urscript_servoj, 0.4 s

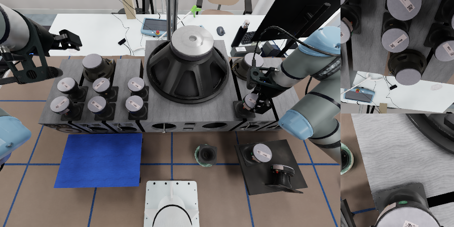R joints 55 -71 127 -116 125 -31, 439 -355 283, 0 0 -100, 97 -25 0, 81. L joints -57 -126 -141 -52 -93 115, 516 341 496, 59 16 -80, -27 96 0, 87. Camera 165 11 811, 39 -1 -92, -1 -100 1
servoj([0.9676, -1.2316, 2.2169, -2.0229, 2.1857, -0.5366]) # right
rq_move(18) # right
servoj([-1.0029, -2.2018, -2.4527, -0.8999, -1.6305, 2.0007]) # left
rq_move(1) # left

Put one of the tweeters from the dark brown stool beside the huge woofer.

servoj([0.9562, -1.2456, 2.2057, -1.9916, 2.1792, -0.5242]) # right
rq_move(135) # right
rq_move(0) # left
